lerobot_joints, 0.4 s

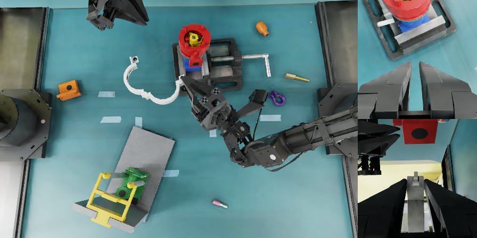R joints 17 24 31 73 -77 58, 66 -8 151, 80 60 -1, -1 0 -100, 17. L joints 45 2 17 -42 59 84, 204 88 191, -22 -61 -76, -93 36 -2, 7. Camera -142 2 673, 23 2 -97, -1 -100 -2
{"right_j1.pos": 16.8, "right_j2.pos": 24.2, "right_j3.pos": 31.4, "right_j4.pos": 73.3, "right_j5.pos": -76.6, "right_j6.pos": 57.8, "right_grip.pos": 22, "left_j1.pos": 45.1, "left_j2.pos": 1.5, "left_j3.pos": 17.1, "left_j4.pos": -42.3, "left_j5.pos": 58.9, "left_j6.pos": 83.9, "left_grip.pos": 10}

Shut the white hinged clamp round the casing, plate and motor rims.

{"right_j1.pos": 17.9, "right_j2.pos": 32.3, "right_j3.pos": 27.4, "right_j4.pos": 88.8, "right_j5.pos": -87.6, "right_j6.pos": 60.0, "right_grip.pos": 4, "left_j1.pos": 44.6, "left_j2.pos": 2.1, "left_j3.pos": 17.9, "left_j4.pos": -42.9, "left_j5.pos": 58.6, "left_j6.pos": 84.4, "left_grip.pos": 9}
